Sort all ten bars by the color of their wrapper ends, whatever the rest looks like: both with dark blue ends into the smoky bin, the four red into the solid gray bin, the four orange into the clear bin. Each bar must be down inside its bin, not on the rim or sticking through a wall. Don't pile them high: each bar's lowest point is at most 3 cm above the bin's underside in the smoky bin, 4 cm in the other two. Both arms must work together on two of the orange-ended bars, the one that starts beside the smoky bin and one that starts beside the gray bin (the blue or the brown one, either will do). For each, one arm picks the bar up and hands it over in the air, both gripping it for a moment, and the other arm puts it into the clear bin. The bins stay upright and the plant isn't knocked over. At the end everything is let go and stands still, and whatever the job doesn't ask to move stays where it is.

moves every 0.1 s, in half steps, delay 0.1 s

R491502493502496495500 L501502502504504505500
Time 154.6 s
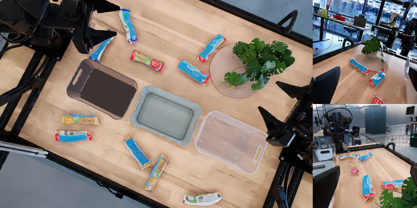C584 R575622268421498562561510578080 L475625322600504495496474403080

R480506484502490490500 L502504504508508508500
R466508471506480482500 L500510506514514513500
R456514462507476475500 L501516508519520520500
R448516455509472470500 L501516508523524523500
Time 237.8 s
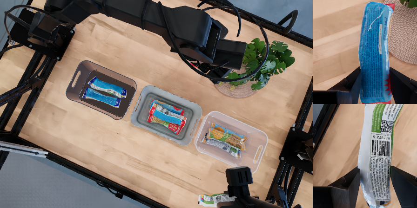C584 R553643197475596488492510599033 L536642304529593522572494431029

hold
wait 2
R506498515500506500490 L493500490500506500490
R512498529500512500490 L485498480502512499490
R521498550500520500490 L474500470503522501490
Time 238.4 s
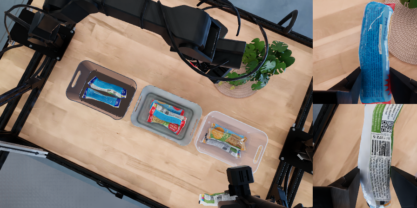C584 R554643198474596489494510599033 L535642304529593521571494430029

R527496563500526500490 L468500459503528501490
R523496555500524500490 L472500464503524501490
R522498556500522500490 L472498464503524501490
R525500563500524500490 L468500461501526502490
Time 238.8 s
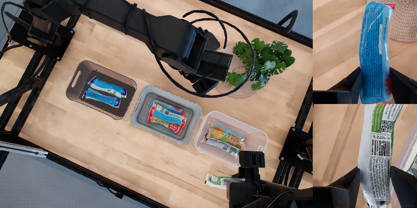C584 R558642209473596493510510599033 L529641297532593517558495418029

R525500563500526500490 L467498462500526500490
R522510562502526499490 L468498459502528499490
R521518565502526499490 L464500457503530501490
R519518555502522499490 L470498465503524501490
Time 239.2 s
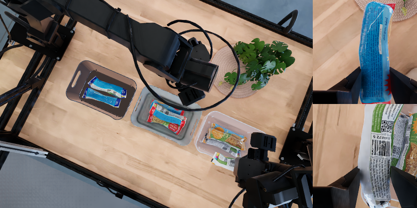C584 R563643222472596498527510596033 L523641290535593512542496409029

R504532535500520500490 L465500458503528501490
R492548521500518500490 L457498451503534501490
R491536510500512500490 L470500465503524501490
R493528503 L469500463503526501490
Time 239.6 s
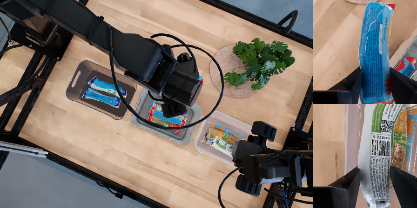C584 R563650229472596502540509591033 L516640281536593506522497402028

R491534499 L462498455503530501490
R494526500 L470500465503522501490
R494518500 L472500464500524500490
R494520500 L462502457503530501490
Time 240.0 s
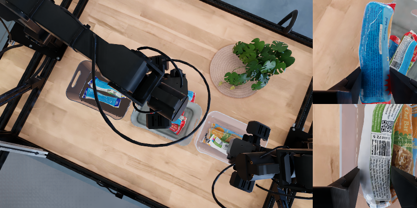C584 R562655229472596503541509591033 L510640274536593500505498400028

R496514502 L470502465503524501490
R498508501500500500514 L472506464503526501490
R498506501500500500514 L467510453502530499490
R499504498500498500512 L473508462501524502490
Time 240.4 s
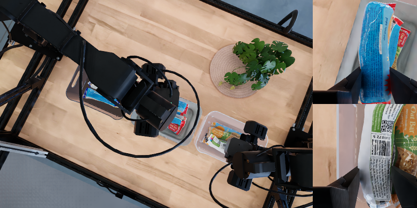C584 R561657229472596503541509591039 L504641267535594495487500401028

L482516467501522502490
L487526464503526501490
L495544467503528501490
L509550481503526501490
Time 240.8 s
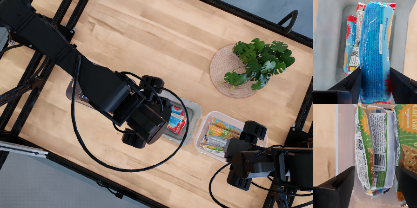C584 R561658229472596503540509591045 L501645259533594489469500405028

R504486500 L518548492502512499490
R508472499 L518544492
R514452498 L513534495
R517436499 L509524496
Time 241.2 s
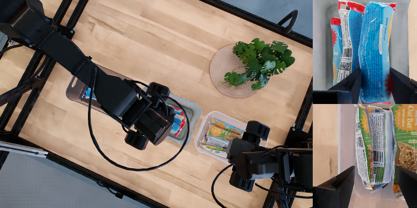C584 R562654229472596503540509591045 L504654257532594487461500408028

R513448499 L504512500
R514448498500502500511 L502508499500500500514
R518438497500500500511 L502506499500502500514
R514448498500500500507 L500506500501500502512
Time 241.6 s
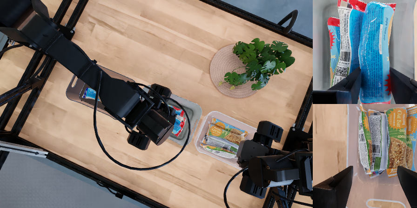C584 R565643229472596503540509591052 L505656256532594487461500408034

R511464500500500500515 L500506500
R509470501500500500514 L500502500
R506480500500500500508
R502494499
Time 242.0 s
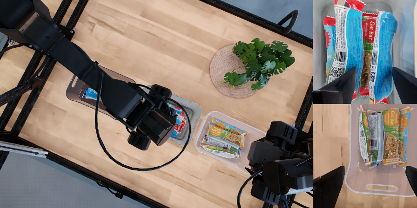C584 R567635229473596503540509591069 L505657256531594487461500408041

L493488503
L487474505
L480452509
L476438510
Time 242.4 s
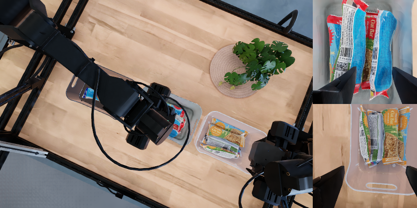C584 R568635229473596503540509591070 L503653257531594487461500408041

L478446509
L482454508499500498513
L483460507500500500513
L484462504498500501509
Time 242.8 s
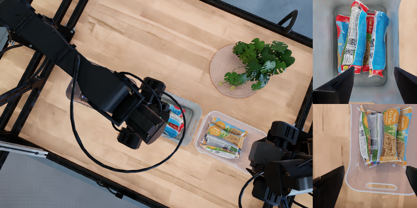C584 R567635229473596503540509591070 L499643259531594487461500408049

L486470504
L491478504
L494482502
L494486502500500500516
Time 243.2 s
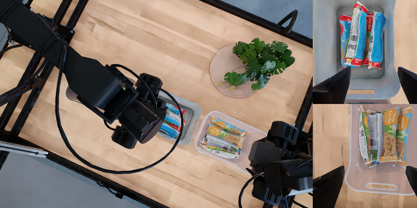C584 R567635229473596503540509591070 L497637260531594487461500408054

L494488502500500500516
L496490500500500500510
L496490500
L496490502
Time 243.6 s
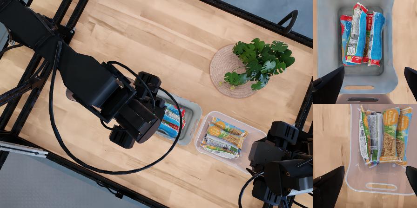C584 R567635229473596503540509591070 L496635260531594487461500408070

L496488502
L496490500
L497494499
hold
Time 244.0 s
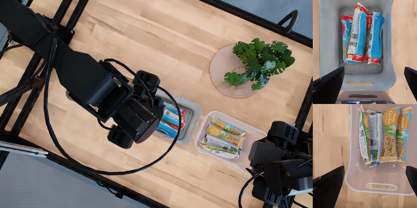C584 R567635229473596503540509591070 L496633260531594487461500408070

hold
hold
hold
hold
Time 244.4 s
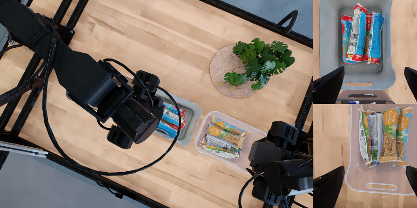C584 R567635229473596503540509591070 L496633260531594487461500408070

hold
hold
hold
hold
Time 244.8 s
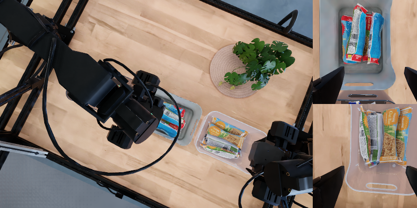C584 R567635229473596503540509591070 L496633260531594487461500408070

hold
hold
hold
hold
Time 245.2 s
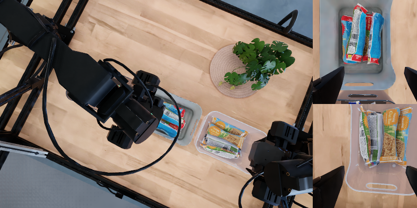C584 R567635229473596503540509591070 L496633260531594487461500408070

done
